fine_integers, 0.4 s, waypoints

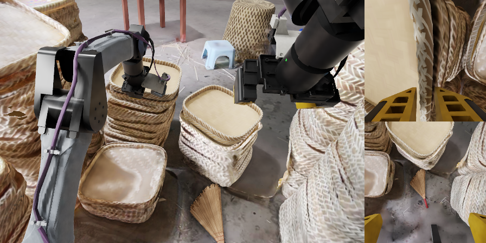R 278 -146 551, 46 2 -89, 3 -100 0, 93. L 564 185 342, 42 7 -90, -91 8 -42, 16. Camera -58 0 786, 74 3 -67, 8 -100 4
27761,-14614,55060,-30410,-431,-7438,9300,56409,18527,34193,-18772,20104,-3377,1574

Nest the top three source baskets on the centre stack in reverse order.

27758,-14623,55072,-30412,-435,-7444,9300,54567,9008,41063,-15532,21888,-5356,1098
